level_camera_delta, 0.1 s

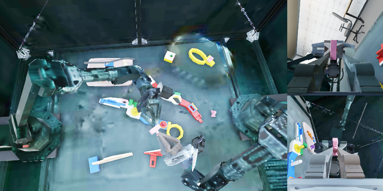R 53 626 104, -62 -10 78, 30 -94 13, 9. L 35 630 151, 33 -1 -94, -34 93 -13, 30. Camera 795, -1 93 37, 100 1 0

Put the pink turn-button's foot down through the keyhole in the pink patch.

R500500500500500500491 L502497491500499499499
